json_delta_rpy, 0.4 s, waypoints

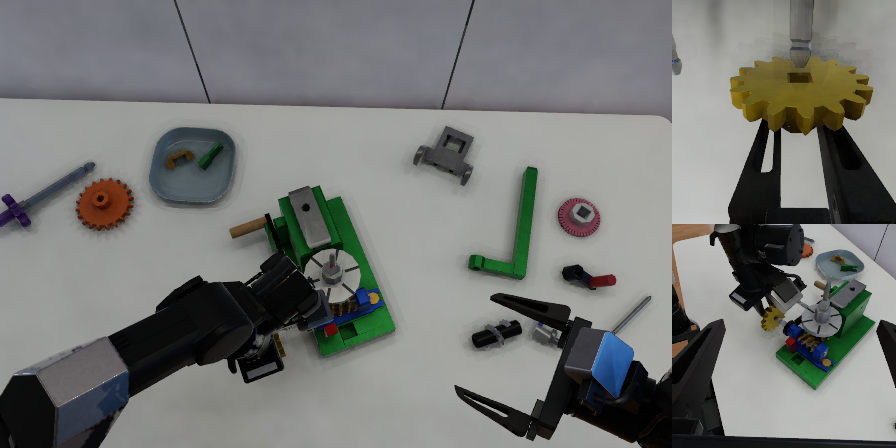R 188 -138 303, 41 88 -23, 90 -43 -1, 96. L 240 112 64, 18 -4 -98, -91 -37 -16, 24. Camera 71 4 894, 38 1 -93, 3 -100 0

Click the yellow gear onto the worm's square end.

{"right": {"position": {"x": 0.1, "y": 0.0, "z": -0.1}, "grip": 1.00}, "left": {"position": {"x": 2.6, "y": -5.2, "z": 0.1}, "rotation": {"roll": 1.0, "pitch": -1.6, "yaw": 0.1}, "grip": 0.00}}
